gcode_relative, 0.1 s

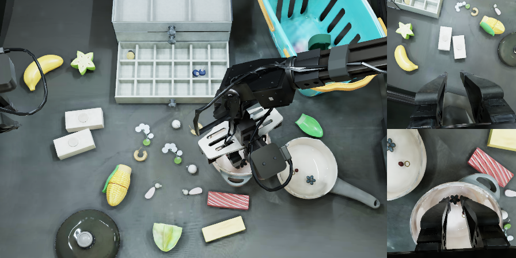R 6 -102 14, -28 -15 -95, -48 88 0, 16. L 43 295 136, 15 -44 -88, -95 -31 -1, 20. Camera -254 -2 850, 36 -1 -93, 0 -100 1

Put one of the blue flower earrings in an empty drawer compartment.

T1 G91 G1 X0.8 Y2.5 Z5.7 A0.5 B-0.1 C-0.1 S0.0
T2 G91 G1 X0.0 Y0.0 Z0.0 A0.0 B0.0 C0.0 S20.5
